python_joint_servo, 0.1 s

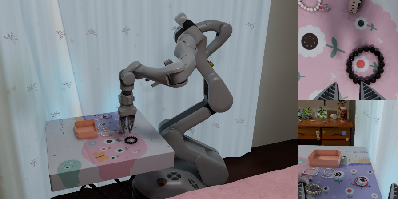R joints -156 -4 3 -152 -4 25 11, 210 -143 244, 89 29 -34, 32 -95 2, 119. L joints 25 81 39 -138 -12 74 -62, 358 296 86, 3 -8 -100, -92 -38 0, 30. Base. Camera 278 1844 844, -3 -94 -34, -100 3 0
right.servo_j([-2.730, -0.077, 0.057, -2.660, -0.075, 0.433, 0.190])
right.gripper.move(0.119)
left.servo_j([0.431, 1.408, 0.687, -2.405, -0.217, 1.286, -1.079])
left.gripper.move(0.030)
base.move(0.000, 0.000, 0.000)

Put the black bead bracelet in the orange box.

left.servo_j([0.421, 1.385, 0.719, -2.397, -0.186, 1.297, -1.080])
